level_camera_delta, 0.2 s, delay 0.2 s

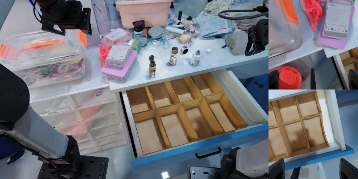R 337 321 359, 4 96 29, 100 -4 1, 67. L -196 298 451, 7 92 40, 99 -3 -11, 85. Camera 567, -4 80 59, 100 5 0

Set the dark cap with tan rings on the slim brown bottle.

R525551514482488494483 L535519545500495500493
